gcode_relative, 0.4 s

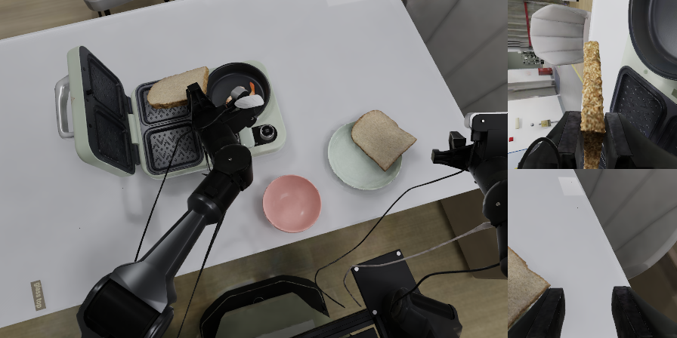R 279 -468 196, 65 -41 -63, -34 -91 25, 33. L 505 21 177, 90 20 -39, -38 -9 -92, 12. Camera 146 -15 763, 30 -7 -95, -25 -97 -1

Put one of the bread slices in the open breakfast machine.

T1 G91 G1 X0.0 Y0.0 Z0.0 A0.0 B0.0 C0.0 S34.0
T2 G91 G1 X3.3 Y11.9 Z-0.1 A-0.1 B0.1 C1.6 S11.5
